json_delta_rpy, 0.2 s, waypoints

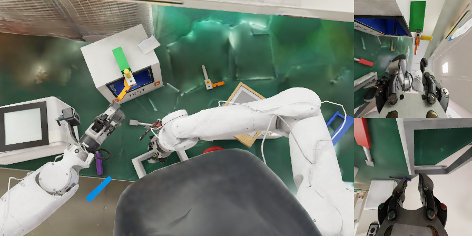R 277 50 83, -4 43 -90, -100 -9 0, 29. L 419 96 269, 59 -80 -13, 10 -9 99, 35. Camera 179 -8 1038, 19 -7 -98, -34 -94 0

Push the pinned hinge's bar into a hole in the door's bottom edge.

{"right": {"rotation": {"roll": -0.1, "pitch": 0.0, "yaw": 0.0}, "grip": 0.25}, "left": {"position": {"x": 9.3, "y": -1.2, "z": -0.7}, "rotation": {"roll": -2.6, "pitch": -2.5, "yaw": -0.4}}}
